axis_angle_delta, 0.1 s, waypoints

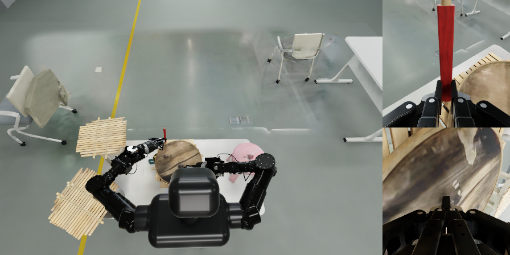R 306 12 286, 25 68 -69, -11 73 68, 0. L 497 154 315, 62 -63 -46, -64 -75 17, 13. Camera -95 5 1431, 52 -3 -85, -2 -100 2

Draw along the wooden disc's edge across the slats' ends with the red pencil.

right position: -0.2 -0.2 -0.6; rotation: -0.65 0.72 -0.23 0.9
left position: -2.9 4.1 0.0; rotation: 0.80 -0.05 -0.60 1.1; gripper: 0.0
